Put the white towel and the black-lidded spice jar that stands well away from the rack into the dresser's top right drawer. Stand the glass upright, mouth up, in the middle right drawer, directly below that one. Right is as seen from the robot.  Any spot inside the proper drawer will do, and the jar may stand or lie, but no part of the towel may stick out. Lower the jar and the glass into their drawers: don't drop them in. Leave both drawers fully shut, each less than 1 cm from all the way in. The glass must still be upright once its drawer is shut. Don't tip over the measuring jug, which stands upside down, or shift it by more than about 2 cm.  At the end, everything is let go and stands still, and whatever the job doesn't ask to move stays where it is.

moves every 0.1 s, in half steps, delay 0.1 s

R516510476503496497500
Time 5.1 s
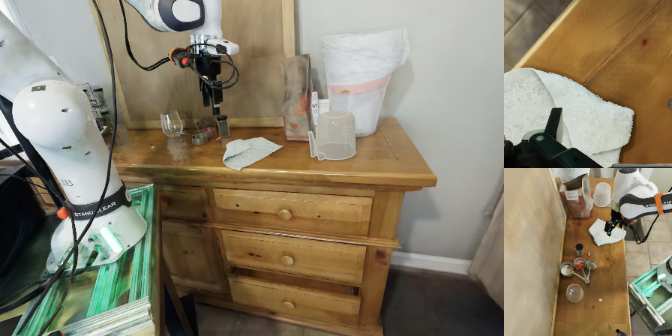C527 R459553450486599507456488589088e386442371

R530520454508490497500
R552534420512484492500
R570542393515480491500
R578546374518476488500
R579546370519474486500
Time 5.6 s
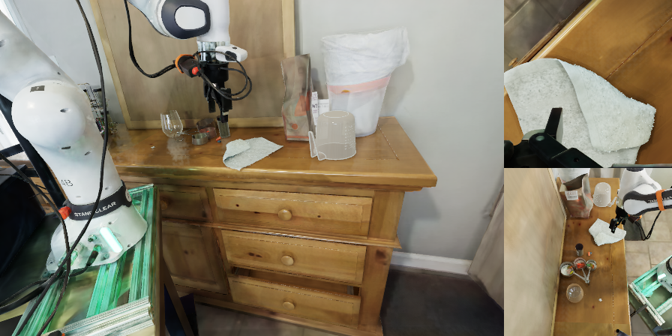C527 R468559438487598513448483584088e388442369

R577544370519474486500
R574544373519474486500
R574548377517472485500
R577554380517472485500
R577568391519470486500
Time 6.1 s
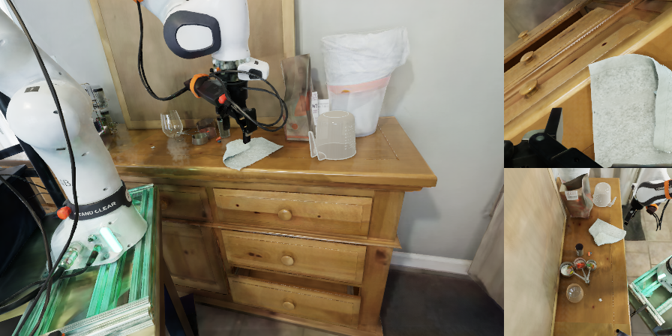C527 R483567415492597523434477572088e393442367

R580582401519470486500
R578600422527474487500
R579612439533478488500
R579626465538482487500
R580638479539484488500
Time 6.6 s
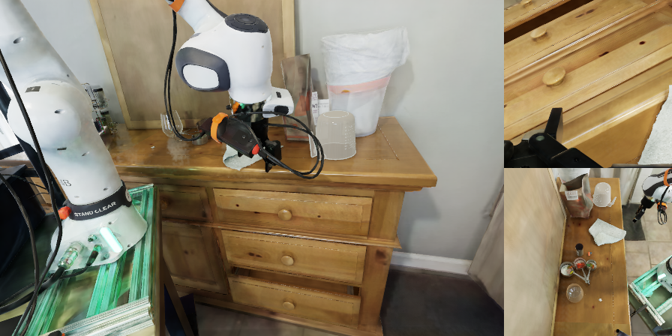C527 R493581401494591540424470557088e409443370

R575650496539484488493
R569658511541482491493
R567658517541484491492
R563656520541486491500
R559642520538488492500
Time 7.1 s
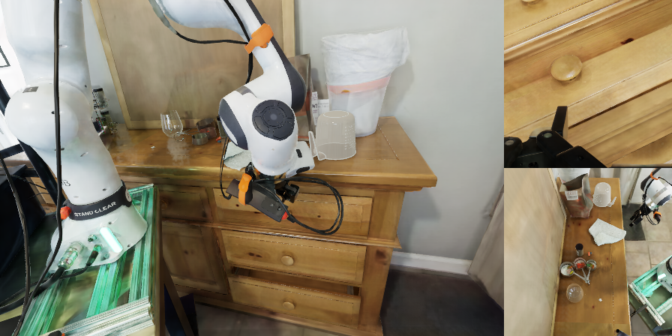C527 R502608402496577564417461541079e445457383

R554626520538490492500
R548602520534492492500
R546582519532494491500
R539560516525496493500
R533542514520496493500
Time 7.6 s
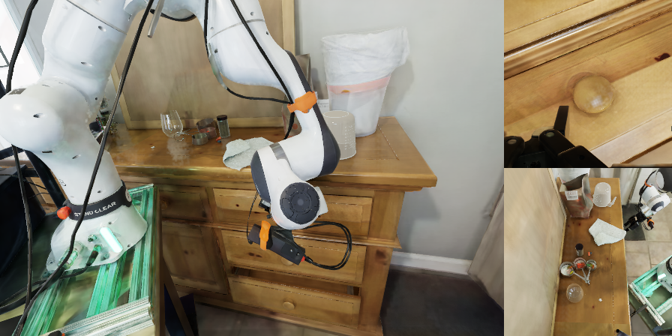C527 R507628405493564576415457529078e466476384

R528522511514498493500
R522508509511500494500
R518498508509502495500
R515492506508502497500
R511492505508502497500
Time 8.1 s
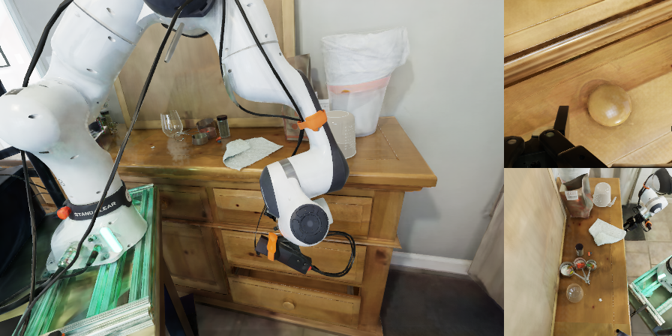C527 R510631405493562578414457526078e470483383

R509492504508502497500
R508494501506502496500
R504498500
hold
hold
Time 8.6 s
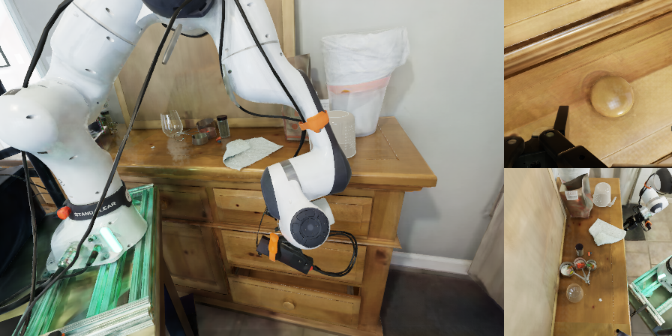C527 R511630406495559580413458526078e470483381

hold
hold
hold
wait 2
R500510522
R501520544
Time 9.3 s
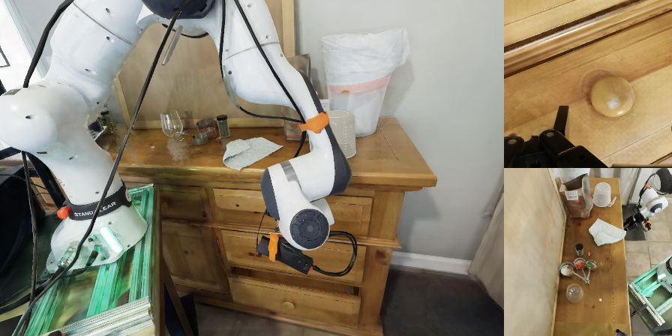C527 R511630406495559581413458525078e471483381

R501528556
R497536559
R497542550493498501500
R498544542491498501500
R498540532492500499500
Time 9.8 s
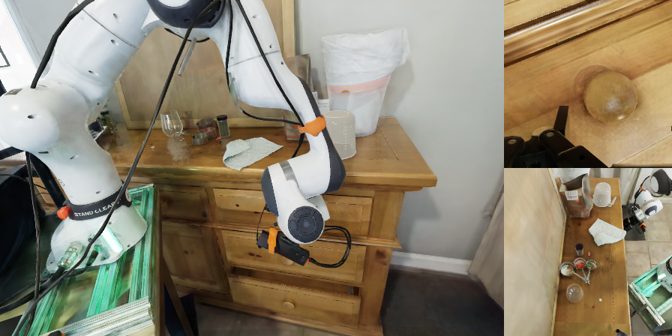C527 R511634418495557582413457524078e472486385

R501536524492500499500
R500528511494500500500
R502520501494500500500
R502514494492500499500
R502510494492500499500
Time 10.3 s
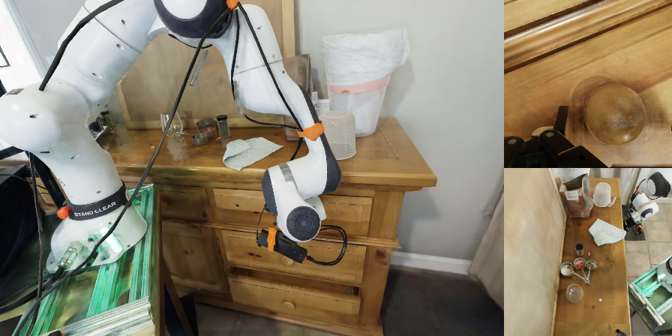C527 R510638421494557582413456524078e473489387

R502508494492500499500
R502508494494500500500
R499506497
R498504499
hold
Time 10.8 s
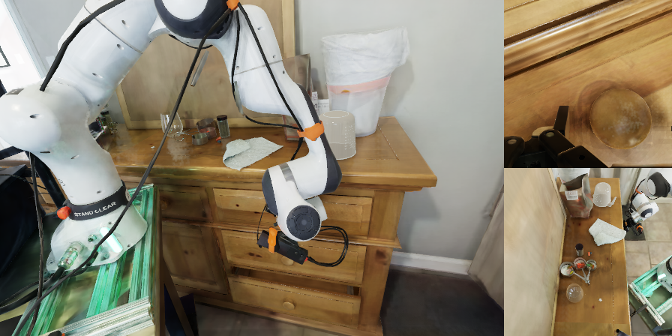C527 R511639420495559581413457525078e473489387

hold
hold
R498498499500500500460
R498498499500500500460
R498498499500500500460
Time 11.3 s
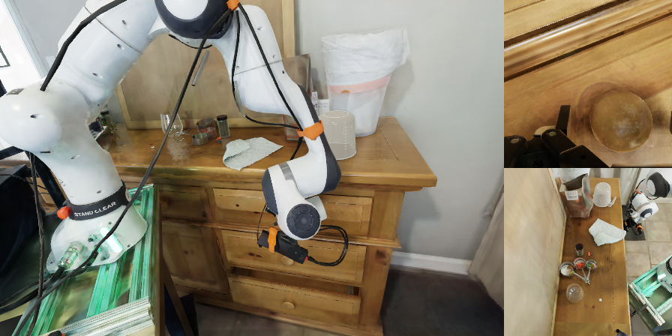C527 R511639421495559580413458525067e473489387

R498498499500500500460
R498498499500500500460
R498498499500500500460
R492498482500500500460
R487498464500500500460
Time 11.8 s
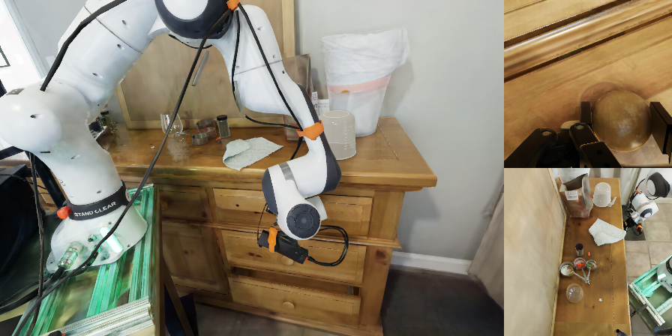C527 R511639421495560580413458526047e473489387

R478498437500500500460
R471498408
R459498373
R453498347
R447498333
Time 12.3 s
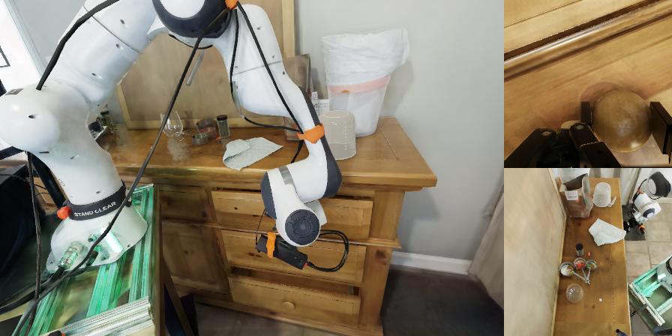C527 R509639414495559580413458526047e473489384

R446498331
R450498343
R455498358
R461498380
R466498398
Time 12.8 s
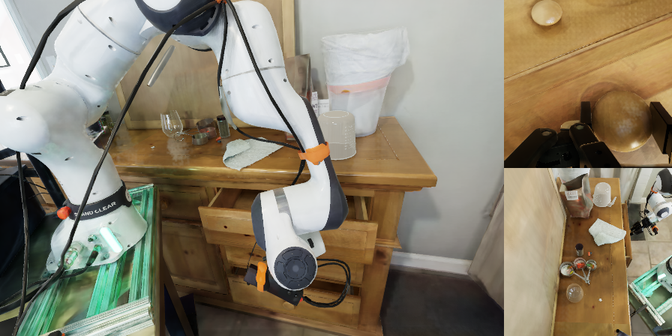C527 R502639389495560580413458526047e474489373

R470498414
R475498425
R477498430
R476498432
R476498432
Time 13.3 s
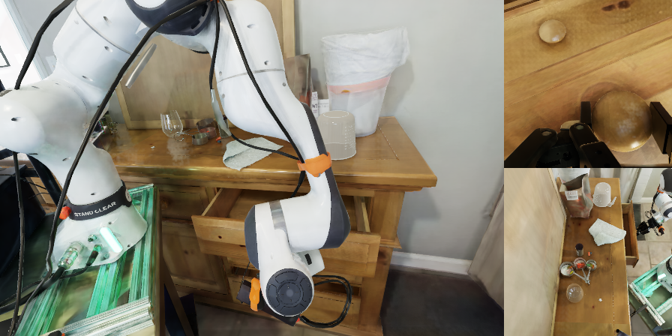C527 R499639380496560580413458527047e474489369

R476498432
R478498439
R481498447
R482498454
R484498459
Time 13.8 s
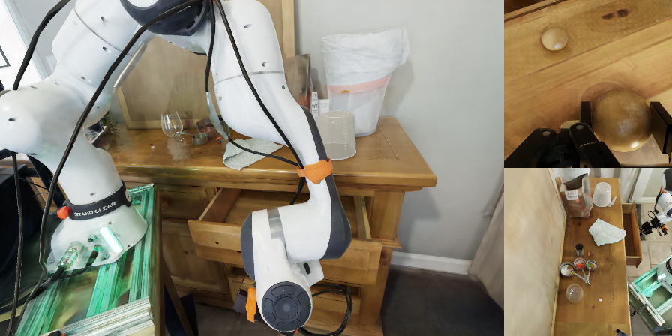C527 R498639375496560580413459527047e474490366

R485498463504498502523
R487496464504498502523
R486496466504498502523
R488496471504498502517
R492496484506496500508
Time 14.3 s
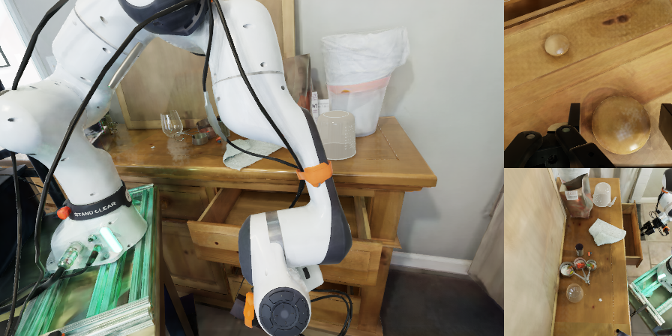C527 R496639372496561579413458528071e474490365

R496496494506496500500e499504482
hold
hold
R504500506
R501500507
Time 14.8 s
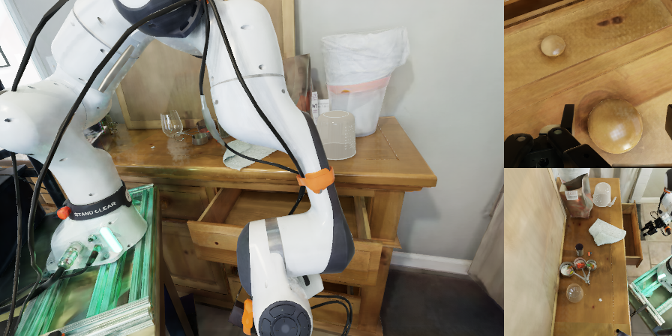C527 R496639370495559580413458525071e474491363

R500500504
hold
hold
hold
hold
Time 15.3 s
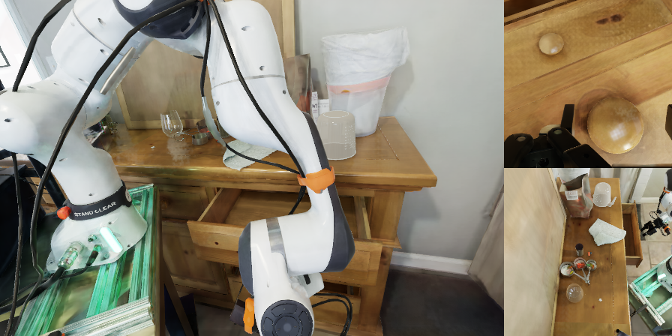C527 R496639371494559581413458525071e474491363

hold
hold
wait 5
R501478477
R504458454
R507418462486496503500
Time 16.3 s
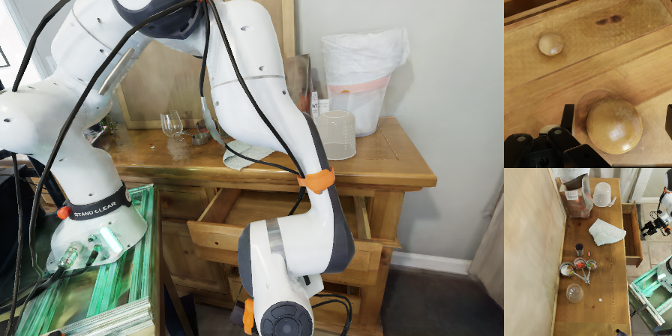C527 R495638369493559580413457524071e472488364

R511382479477494503500
R510350517466488503500
R503334551457484504500
R493330579453482504500
R484332593453482504500
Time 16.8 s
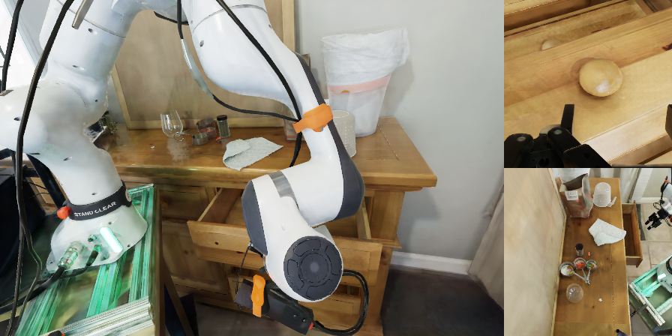C527 R499618367484574566412459524071e461471370

R472344605460488498500e304344534
R464354608469494492500e297366494
R454366611475500488500
R450372611480502485500
R450374616480500485500
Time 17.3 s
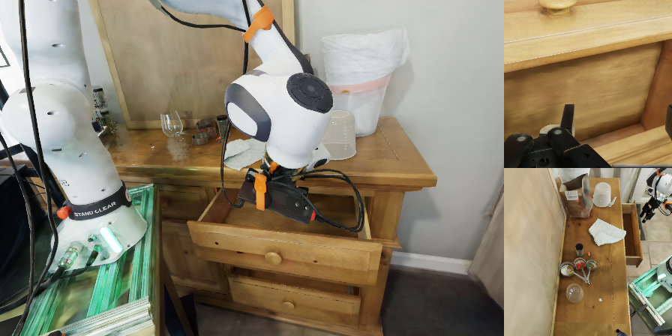C527 R498595383480587545410466525071e435450378

R452376621482500486500
R452382627480500485500
R451390629480498485500
R448406632482500486500
R445420633481500488500
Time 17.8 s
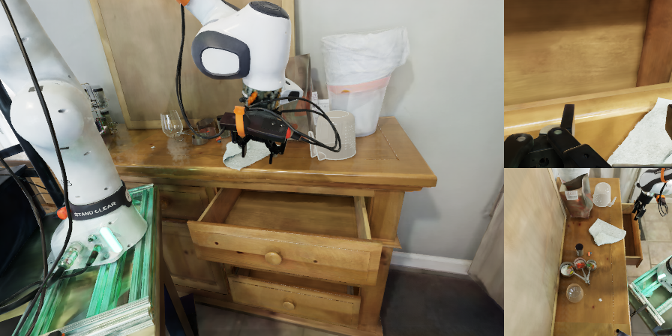C527 R492572408486595529406478527071e407442370

R444438635485504489500
R441452638488506493500
R440470640492508494500
R442482641492508494500
R444492641492508494504
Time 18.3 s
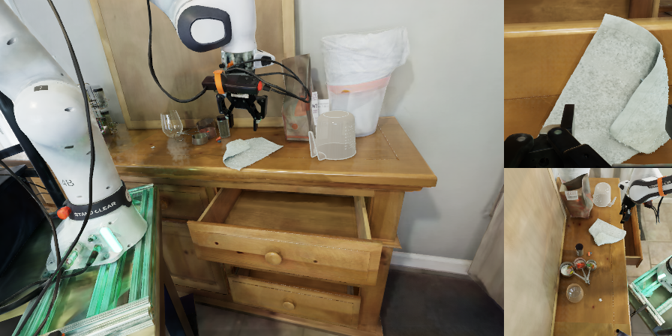C527 R483561435493598521406487530071e397441369

R447494645491508496500
R450498648491510496505
R453502651490510498500
R456506655490508498500
R457510657489508500500
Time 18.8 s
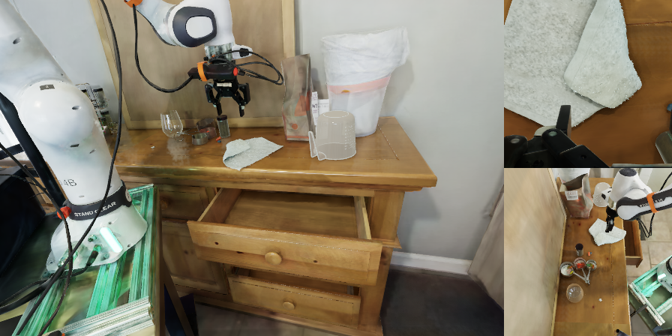C527 R473558461499599515406494535076e398441376

R458510656491508501500
R458512654491508501500
R462512640490508503500
R463512627490508503500
R467512606490508504500
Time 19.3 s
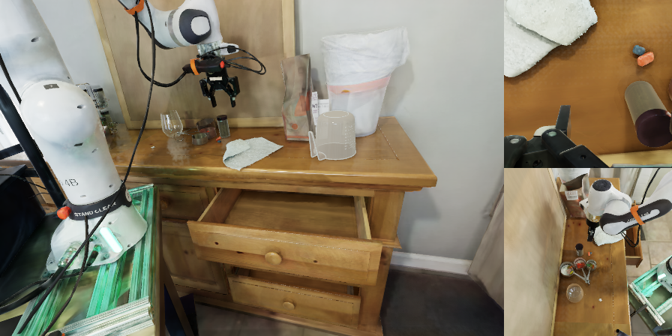C527 R466557485504599512408499538076e405442386

R470512589489506506500
R477512566489506506500
R479512550491504507500
R486512529491504505500
R488512514491502505500
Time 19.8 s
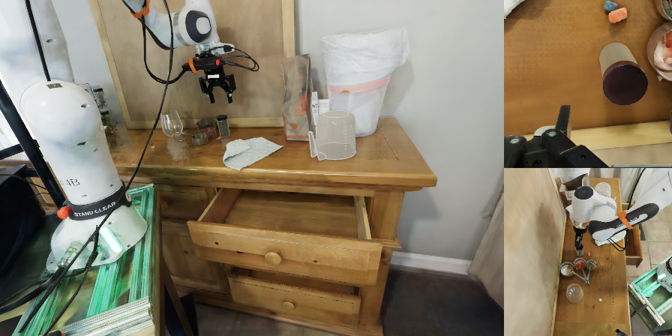C527 R462557500505599510409500541076e412444395

R488512504491502505500
R487512499491502505500
R486512498493502506500
R486512498493502506500
R487510499494500504500
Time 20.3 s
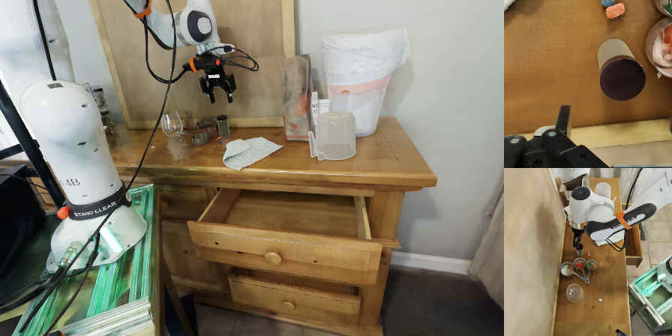C527 R462558501504600508409501541076e413445396

R494506500
R498504499
hold
hold
hold
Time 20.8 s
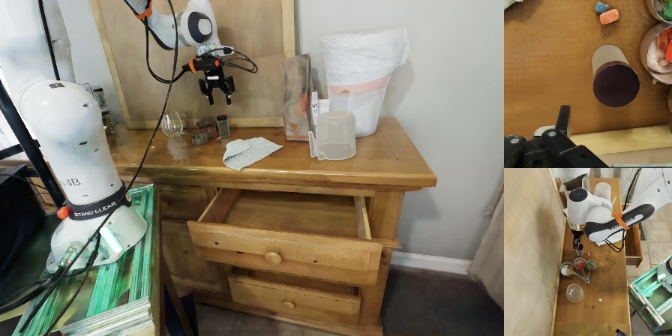C527 R461559501503600506409500541076e414446397

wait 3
R498520499
R497544497
R495568496
R494584498
R496584500
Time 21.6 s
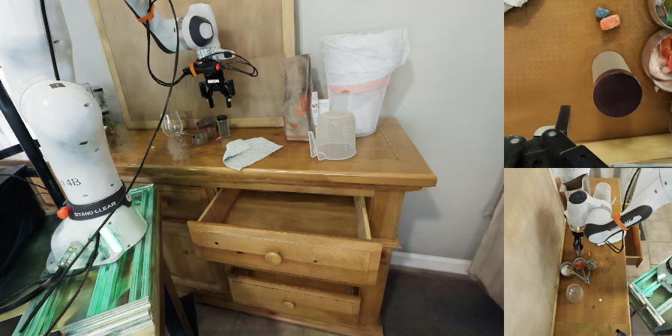C527 R460565500502600504409500541076e415447399

R497578501
R499560502
R499544502505502498500
R500526504505502498500
R500514504505502498500
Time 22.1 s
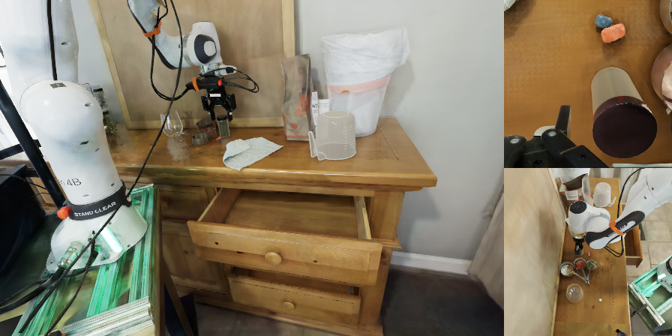C527 R459576500501600503409500541076e419449403

R500506504506500496500
R500504504508500497500
R500504504508500497500
R501504503506500496500
R501504498
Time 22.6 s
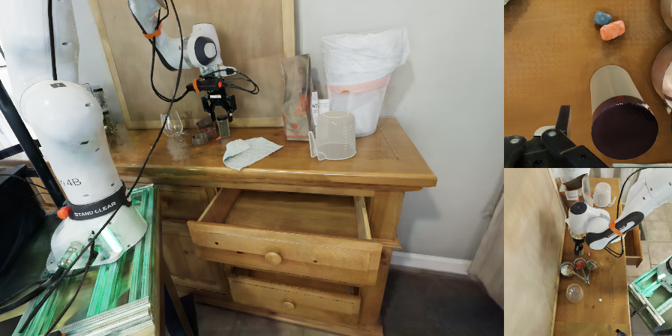C527 R459576500502600505409500541076e419449404

R499502497
hold
hold
R501496498
R501496498
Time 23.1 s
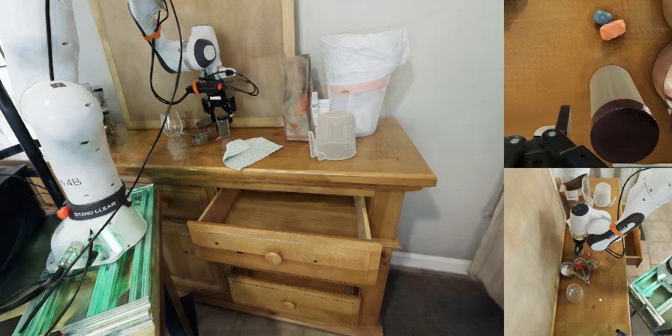C527 R459577500503600506409500541076e419449404

R502496496
R499494497500500500460
R499496497500500500460
R499496497500500500460
R499498497499500502460
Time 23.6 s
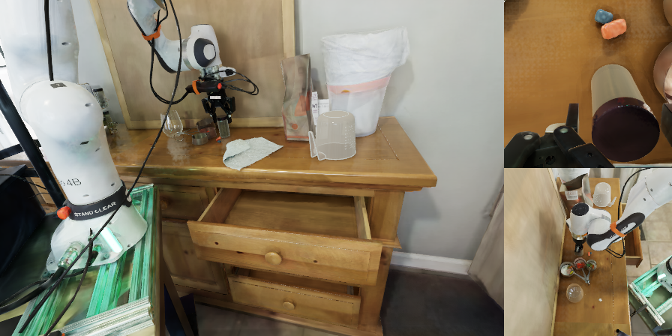C527 R459577500503600506409500541055e419449404

R499500497499500502460
R499500497499500502460
R499470497499500502460
R499440497499500502460
R505404476499500502460
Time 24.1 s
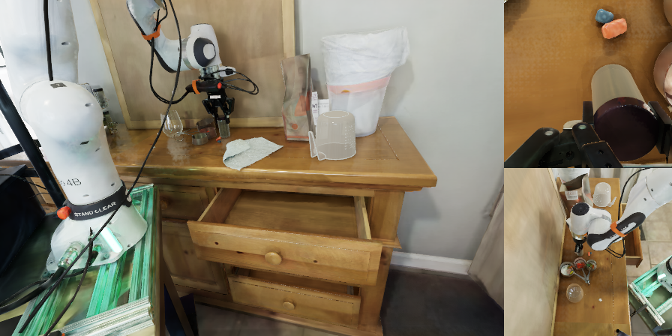C527 R460575500504600507409500542044e417448401

R511378457
R526398416
R538430382
R545468354
R546492341
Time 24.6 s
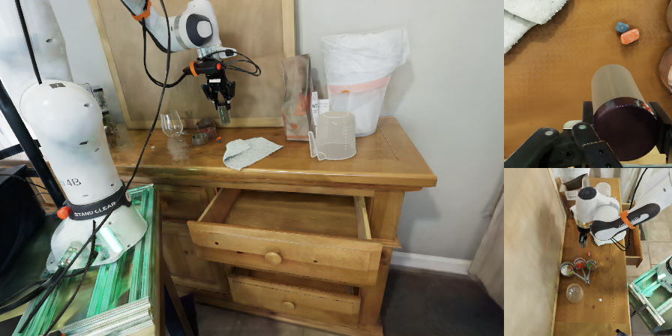C527 R466560488504600507410501543044e409443390

R544498341
R542496346
R541492353
R542490355
R543490358
